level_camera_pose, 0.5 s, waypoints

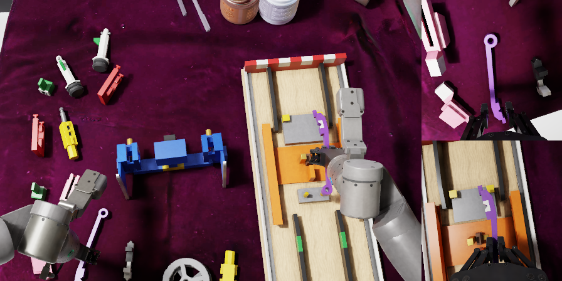R 228 1031 323, 1 86 51, 100 -1 -1, 8. L -241 1055 125, 0 100 0, 95 0 -31, 27. Camera 1113, 0 95 32, 100 0 0
R557758331501586551600499499008 L440764281500600500595500469027

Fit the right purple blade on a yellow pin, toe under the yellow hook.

R557760331502587550600499498000
